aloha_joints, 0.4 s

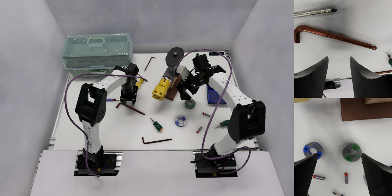R joints 14 93 76 -50 -25 -38, 328 -167 144, 24 49 -84, 85 -52 -6, 81. L joints -25 115 87 -61 2 -19, 306 144 59, 0 -3 -100, -11 -99 3, 40. Camera -167 25 946, 50 2 -87, -1 -100 -2
[-0.442, 1.998, 1.512, -1.068, 0.030, -0.328, 0.49, 0.247, 1.618, 1.329, -0.880, -0.431, -0.663, 1.00]

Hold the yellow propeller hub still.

[-0.445, 2.009, 1.540, -1.087, 0.031, -0.288, 0.50, 0.263, 1.588, 1.333, -0.851, -0.389, -0.624, 1.00]
